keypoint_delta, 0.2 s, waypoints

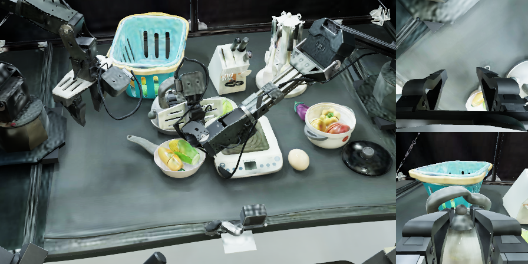R -50 793 1031, -33 9 94, 94 1 33, 22. L -234 746 909, 5 100 -3, 51 1 86, 49. Camera 887, 0 66 75, 100 0 0

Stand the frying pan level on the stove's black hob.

R548483457498500499489501498 L513504502501500493506499500
